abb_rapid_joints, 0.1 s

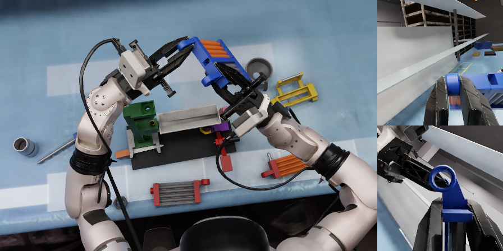R joints -62 -66 57 -8 33 -25 -18, 351 -36 353, 58 68 44, 34 -69 64, 19. L joints -67 39 -17 12 -55 23 -33, 400 13 366, 47 -86 16, -87 -49 -7, 12. Camera 86 37 952, 28 -3 -96, -10 -100 0
T_ROB_R: MoveAbsJ [-62.2,-65.8,56.7,-7.9,33.3,-25.3,-18.0], vmax, fine, tool0;
T_ROB_R: g_MoveTo 19.2;
T_ROB_L: MoveAbsJ [-67.4,38.9,-17.0,12.4,-55.4,23.1,-32.5], vmax, fine, tool0;
T_ROB_L: g_MoveTo 12.2;

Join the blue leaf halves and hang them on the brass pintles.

T_ROB_R: MoveAbsJ [-62.4,-65.7,56.3,-8.2,33.5,-25.7,-17.9], vmax, fine, tool0;
T_ROB_R: g_MoveTo 0.0;
T_ROB_L: MoveAbsJ [-67.3,38.8,-17.7,12.2,-55.4,23.8,-32.9], vmax, fine, tool0;
T_ROB_L: g_MoveTo 27.9;
